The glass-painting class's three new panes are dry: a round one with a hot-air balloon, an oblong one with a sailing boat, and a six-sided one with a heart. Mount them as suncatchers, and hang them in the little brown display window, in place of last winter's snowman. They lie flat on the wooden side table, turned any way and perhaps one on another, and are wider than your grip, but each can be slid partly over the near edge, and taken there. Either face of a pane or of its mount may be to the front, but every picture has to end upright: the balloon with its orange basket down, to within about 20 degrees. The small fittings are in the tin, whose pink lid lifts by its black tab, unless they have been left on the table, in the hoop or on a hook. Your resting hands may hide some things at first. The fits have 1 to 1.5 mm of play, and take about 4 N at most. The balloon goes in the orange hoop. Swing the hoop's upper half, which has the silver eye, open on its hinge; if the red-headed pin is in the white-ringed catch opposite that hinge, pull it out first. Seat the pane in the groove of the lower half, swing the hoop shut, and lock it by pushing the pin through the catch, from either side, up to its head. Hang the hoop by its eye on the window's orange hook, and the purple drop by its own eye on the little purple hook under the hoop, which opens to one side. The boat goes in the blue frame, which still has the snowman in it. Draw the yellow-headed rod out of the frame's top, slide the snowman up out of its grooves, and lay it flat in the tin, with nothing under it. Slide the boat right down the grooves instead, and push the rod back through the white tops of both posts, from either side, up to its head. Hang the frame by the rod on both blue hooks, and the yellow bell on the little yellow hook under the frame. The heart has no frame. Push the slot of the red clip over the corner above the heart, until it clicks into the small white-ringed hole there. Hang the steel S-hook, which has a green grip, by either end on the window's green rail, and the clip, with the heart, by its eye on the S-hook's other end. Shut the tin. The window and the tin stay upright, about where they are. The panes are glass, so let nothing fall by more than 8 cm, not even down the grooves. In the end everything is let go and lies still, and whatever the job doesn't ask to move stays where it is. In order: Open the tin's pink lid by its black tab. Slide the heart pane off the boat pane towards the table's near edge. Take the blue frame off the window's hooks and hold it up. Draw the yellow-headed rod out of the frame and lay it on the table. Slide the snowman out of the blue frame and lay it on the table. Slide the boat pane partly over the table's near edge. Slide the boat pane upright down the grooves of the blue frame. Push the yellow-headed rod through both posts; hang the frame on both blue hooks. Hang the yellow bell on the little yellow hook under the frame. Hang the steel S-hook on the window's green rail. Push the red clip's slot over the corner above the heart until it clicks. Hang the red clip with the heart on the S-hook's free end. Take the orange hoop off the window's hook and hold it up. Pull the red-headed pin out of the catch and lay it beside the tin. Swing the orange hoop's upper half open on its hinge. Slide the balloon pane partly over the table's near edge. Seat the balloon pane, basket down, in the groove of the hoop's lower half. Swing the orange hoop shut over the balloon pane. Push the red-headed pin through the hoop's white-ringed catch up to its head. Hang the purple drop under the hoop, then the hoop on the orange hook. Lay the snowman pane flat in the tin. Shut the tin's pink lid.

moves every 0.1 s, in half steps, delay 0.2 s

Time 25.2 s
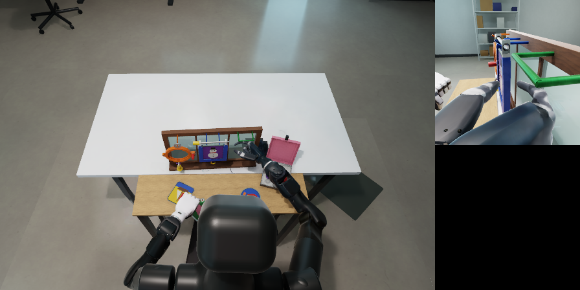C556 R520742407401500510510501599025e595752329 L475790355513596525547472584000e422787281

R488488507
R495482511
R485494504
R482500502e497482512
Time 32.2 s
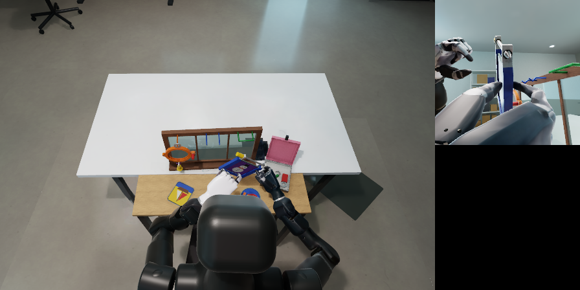C556 R541743377422441519518508598012e606772296 L517725365536546581568427511025e443771327

R519514486497502515493e462540456 L521466504513506502506
R504524483494498513493 L517470504512506501500
R495528482493496510493 L515478503509504501500
R504518491494500508493e470524473 L512482501507502500500
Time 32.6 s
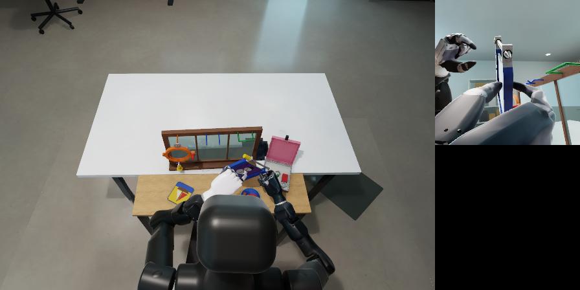C556 R545744375427435520519509598012e602777290 L521719366539540583568427503030e444767331

R507510493497500508493e467526473 L512484501507504500500
R498514489497498508493 L512484501507504500500e494480516
R493518488497496508493 L512486501506502502500e494480516
R500516493496498507493 L509486501506502502500
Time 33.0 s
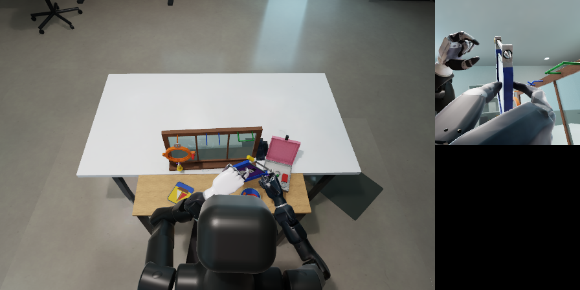C556 R547744374430431521519510598012e599780287 L523716366541537584568427499030e445765333

R501510496e479514484 L504488501
R498508496e482512488 L502494501
R490508493
R488508492
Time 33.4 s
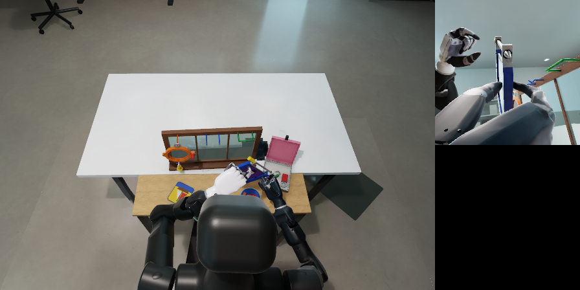C556 R549745374432430522520511597012e597782285 L524715366541535584569428497030e445762335

R492506494
R495504497
R497502498
hold
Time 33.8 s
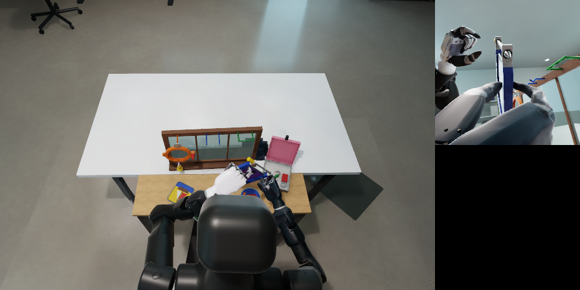C556 R547746373432430522518512598012e596782284 L524715366541535584569428497030e445762335

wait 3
L511502517
L518504531
L520506535
L518504527
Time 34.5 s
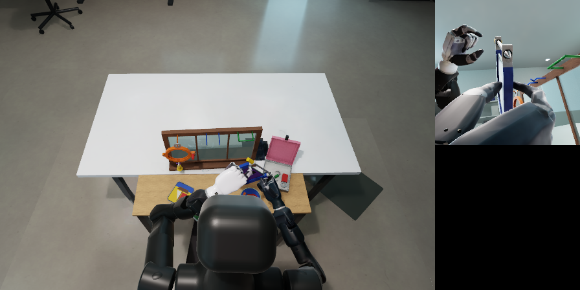C556 R547746373432430522518512598012e595783284 L525715369541535584569428497030e445762336

L516504520
L512504518
L511504512
L509504511
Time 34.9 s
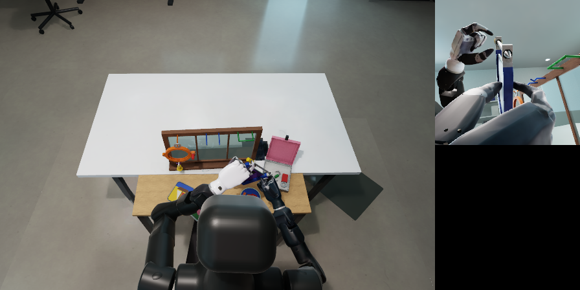C556 R547746373432430522518512598012e595783284 L528715374541535584569427497030e446761336

L508504510
L508506513
L508506510
L507504504
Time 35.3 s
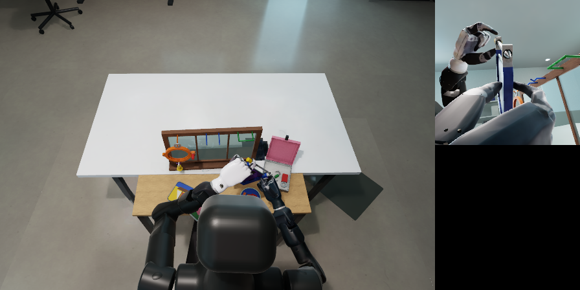C556 R547746373432430522518512598012e595783284 L529716377541535584569427497030e447761336

L504502501
hold
hold
hold
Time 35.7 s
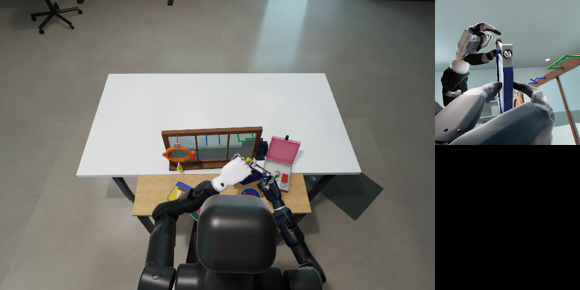C556 R547746373432430522518512598012e595783284 L530717377541535584569427497030e447761336

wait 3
L501500498500502500466
L501500498498502499466
L500500500498500499490
L497500501498500499490
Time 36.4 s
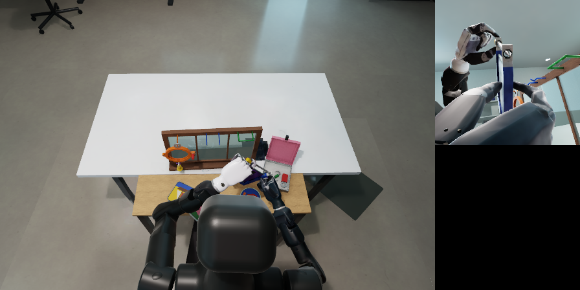C556 R547746373432430521518512598013e595783284 L530717377541535584569428496015e447761336

L498500499500500500490
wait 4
L490490501
L480480501
L469468503
L461458505
L451448506
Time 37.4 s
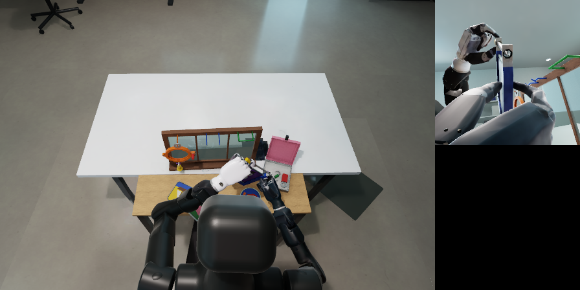C556 R547746373432430521518512598012e595783284 L528715377542536583569428497015e445759337

L445442507
L442438507
L442438507e444444516
L442438507e442442512
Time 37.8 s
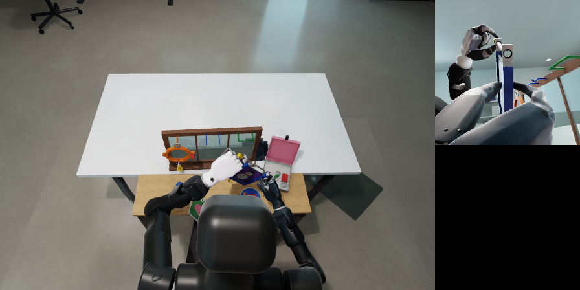C556 R547746373432430521518512598013e595783284 L519706378542537583569427497015e437752340

L441438509
L441436509
L441438509
L462456506
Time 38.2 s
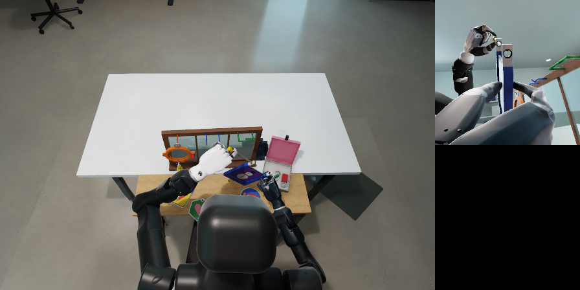C556 R547746373432430521518512598013e595783284 L509697378543537583569428497015e429744342

L482478505
L497494501
hold
hold
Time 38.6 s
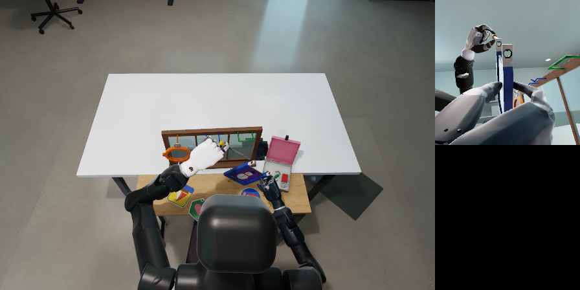C556 R547746373432430521518512598013e595783284 L504691379541535584569427496015e424740341

L473514504493496496490
L449530505486492493490
L430542509482488491490
L448534509487490494490
L450534507487490494490
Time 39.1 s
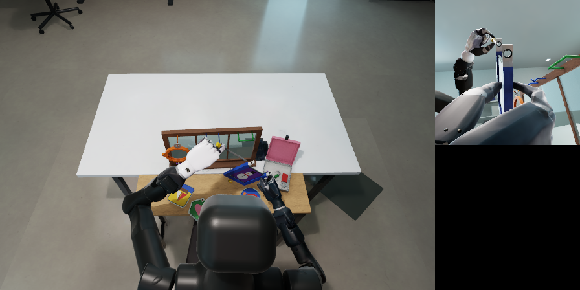C556 R547746373432430521518512598013e595783284 L497694379541539583566425503015e420742338

L441540506484488492490
L430546509481486490490
L450536507486490493490
L454542508484490492490
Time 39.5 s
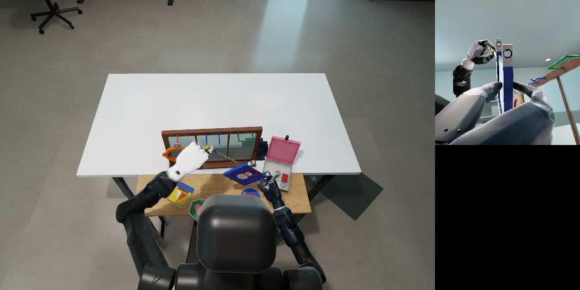C556 R547746373432430521518512598013e595783284 L488701379538544581562423514015e414747332

L451550506481486490490
L447554508478484490490
L452562507474484488490
L455568506473484487490
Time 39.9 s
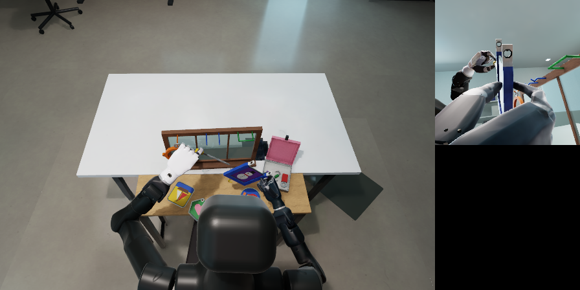C556 R547746373432430521518512598013e595783284 L479709380534551579556421527015e410753325

L466556504478488490490
L471558505476486489490e517548471
L468564505472482484490e532558471
L479552503478486486490
